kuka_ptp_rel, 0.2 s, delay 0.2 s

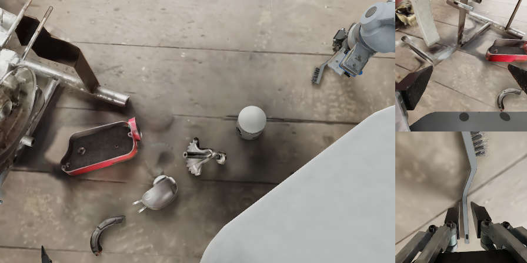R joints -30 21 -65 76 -19 -7 -18, 286 -532 19, 22 -12 -97, 93 32 17, 18. L joints 119 -59 -48 -115 -25 6 15, 305 333 235, 79 -21 -57, -27 -96 -1, 101. Camera 108 52 1194, 19 -14 -97, -60 -80 0

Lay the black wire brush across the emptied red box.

R: PTP_REL {A1 0.45, A2 -1.21, A3 0.16, A4 1.74, A5 -0.18, A6 -0.31, A7 -0.70}
R: GRIP(0.0)
